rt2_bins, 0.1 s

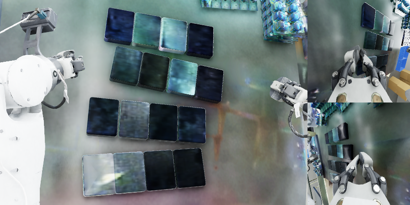R 426 -299 97, 65 32 -69, -16 -83 -54, 0. L 475 192 97, 50 -46 -74, -4 -86 51, 0. Camera 151 201 860, 28 -22 -93, -6 -97 21

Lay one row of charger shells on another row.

0 133 140 119 139 136 119 255 138 118 118 120 137 129 255
